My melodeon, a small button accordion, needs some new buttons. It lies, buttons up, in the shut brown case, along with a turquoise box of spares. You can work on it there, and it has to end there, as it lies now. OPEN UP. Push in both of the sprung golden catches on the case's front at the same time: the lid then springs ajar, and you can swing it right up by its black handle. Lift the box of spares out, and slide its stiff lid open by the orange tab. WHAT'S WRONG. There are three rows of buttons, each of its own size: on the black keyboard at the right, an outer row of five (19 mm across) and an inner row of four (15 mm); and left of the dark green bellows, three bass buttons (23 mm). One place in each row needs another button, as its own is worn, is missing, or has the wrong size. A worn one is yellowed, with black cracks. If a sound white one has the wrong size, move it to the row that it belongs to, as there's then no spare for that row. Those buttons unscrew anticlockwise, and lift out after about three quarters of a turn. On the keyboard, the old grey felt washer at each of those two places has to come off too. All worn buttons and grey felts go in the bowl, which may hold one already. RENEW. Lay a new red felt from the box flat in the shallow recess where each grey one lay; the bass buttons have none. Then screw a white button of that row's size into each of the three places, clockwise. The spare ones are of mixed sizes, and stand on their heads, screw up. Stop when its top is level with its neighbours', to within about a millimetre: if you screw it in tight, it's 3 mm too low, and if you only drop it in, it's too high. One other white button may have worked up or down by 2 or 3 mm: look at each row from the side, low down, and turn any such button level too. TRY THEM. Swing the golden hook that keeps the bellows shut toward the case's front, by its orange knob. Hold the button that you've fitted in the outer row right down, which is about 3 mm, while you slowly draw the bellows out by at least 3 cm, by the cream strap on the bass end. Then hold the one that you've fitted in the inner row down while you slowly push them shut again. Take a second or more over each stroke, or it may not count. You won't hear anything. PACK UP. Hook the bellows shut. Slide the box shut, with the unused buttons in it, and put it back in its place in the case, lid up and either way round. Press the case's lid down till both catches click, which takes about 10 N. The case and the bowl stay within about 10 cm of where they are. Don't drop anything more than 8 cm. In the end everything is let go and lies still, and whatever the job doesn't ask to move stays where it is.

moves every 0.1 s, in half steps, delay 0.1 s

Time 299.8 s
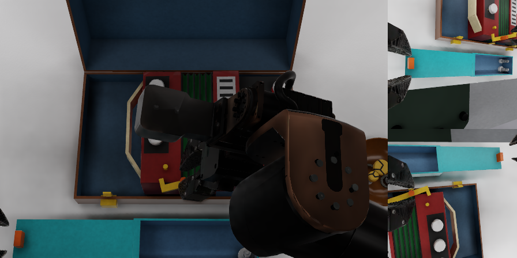C569 R492687304460592504509500600018e573643254 L432694284558582500501499400033e366593218

L494500503
L496500503
L496500503
hold
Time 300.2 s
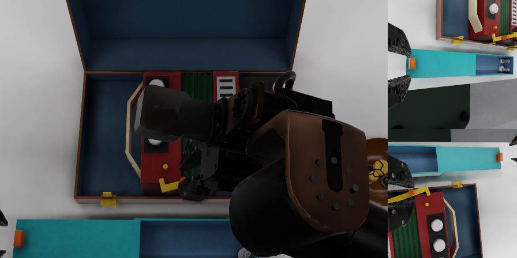C569 R492687304460591504509500600018e573643254 L432694284557582500501499400033e366593218

R500506500
R500512498
R499522496500498500500
R499528496
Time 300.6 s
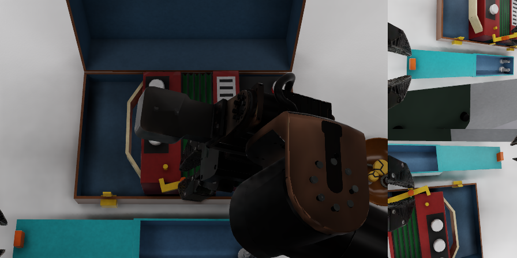C569 R492689304460591504509499600018e573643253 L432694285557582500501500400033e366593218

R500524498
R500518500
R497510509
R496506513
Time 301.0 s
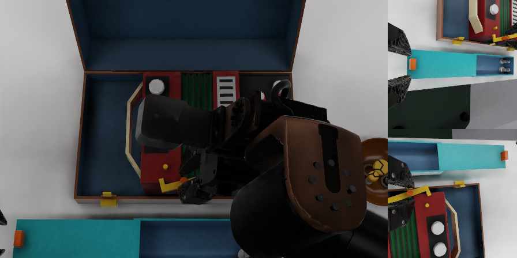C569 R491692305460591504509500600018e572645252 L432694285557582500501500400033e366593218

R497502519
R498500523
R500500522
R500500522
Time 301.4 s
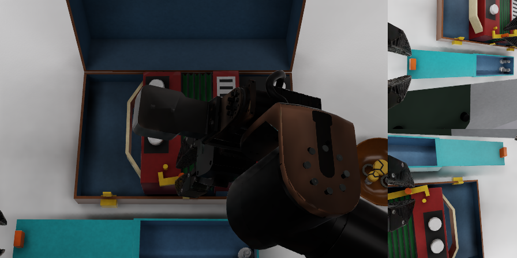C569 R490692308459591503508500600019e571644253 L432694285557582500501500400033e366593218

R501500516
R502500512
R503496504
R502492500
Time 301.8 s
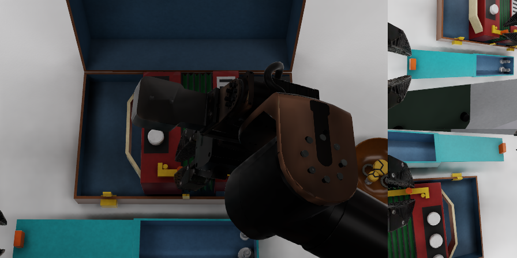C569 R490692309460591503508500600019e570644254 L432694285557582500501500400033e366593218

R502482498
R503476493
R501478496
R500484498
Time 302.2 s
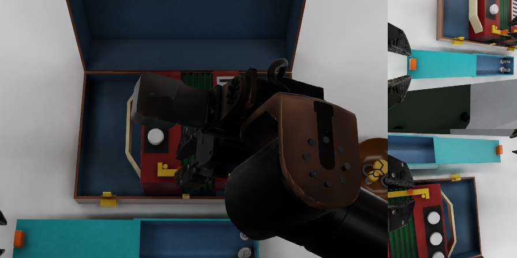C569 R490688309459591504509500600019e571643255 L432694285557582500501500400033e366593218

R502492498
hold
hold
hold
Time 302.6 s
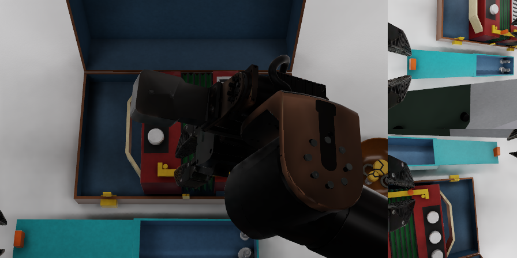C569 R491687308460591504509500600019e573642255 L432694285557582500501500400033e366593218

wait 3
R516496487500498502500
R535492476
R551496465499496504500
R556502461499496506500
R544504469
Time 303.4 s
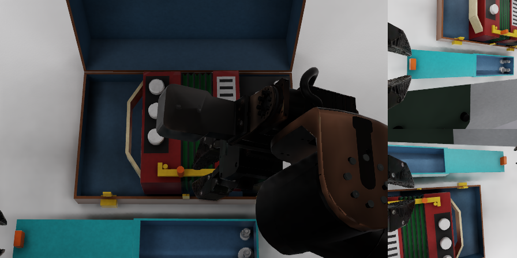C569 R498686303458591503506500600019e579643250 L432694285557582500501500400033e366593218

R540508469501498504500
R549512464501496506500
R551516465
R549518466501498504500e553496441
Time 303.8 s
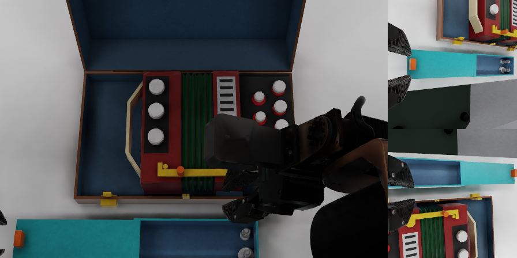C569 R508688296455589502504500600019e589644240 L432694285557582500501500400033e366593218

R549520466501496506500e553492437
R552522467
R529514481
R520514487500498502500
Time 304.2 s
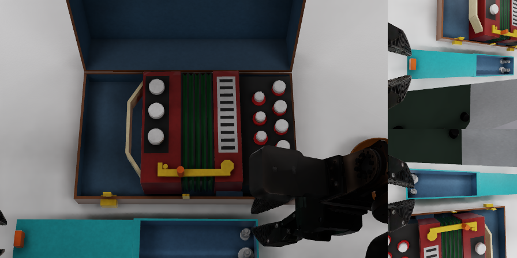C569 R517692289453588501502500600019e599643228 L432694285557582500501500400033e366593218

R518516489
R522520488500500502500
R517518489
R515514492498500502500
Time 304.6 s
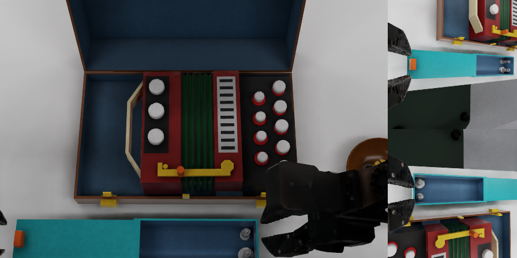C569 R520695287451587501501500600019e601643223 L432694285557582500501500400033e366593218

R511512494
R514512498
R512512496
R511512494500500502500
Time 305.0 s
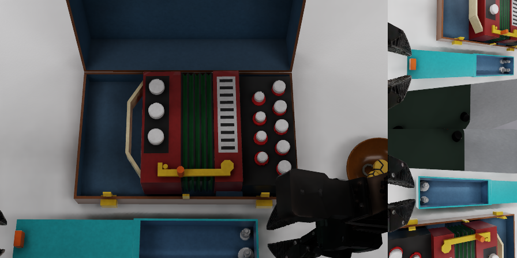C569 R522697286451587500500500600019e603642220 L432694285557582500501500400033e366593218

R508508497
R508504499
hold
hold
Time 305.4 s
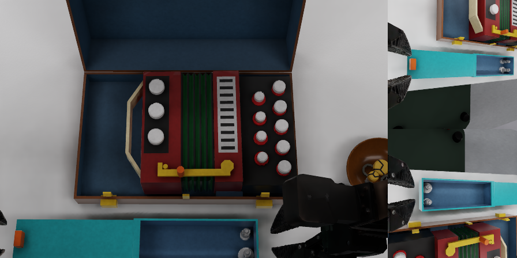C569 R523698285450587500500500600019e603642218 L432694285557582500501500400033e366593218

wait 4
R496506501 L502504502
R494510501 L504508501
R488518500 L508516501
R484524501 L512522498
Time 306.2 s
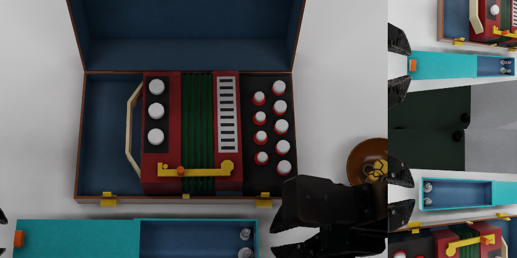C569 R522700285450587500501500600019e603642218 L432696285557582501501500400033e366594219

R482526499 L512524498
R484524499 L510522496
R490516500 L508516497
R494510499 L506512497
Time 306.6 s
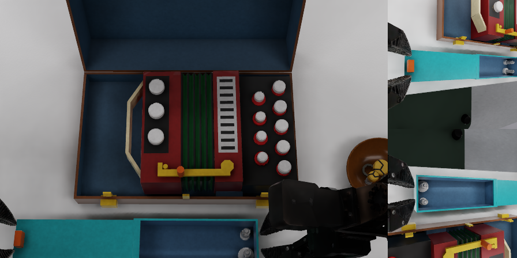C569 R520704285450586500500500600019e601644218 L434700285557582501501500400033e367594222

R496506501 L504506499500500500478
L502502498500500500478
L502500498500500500483
L502500498500500500491
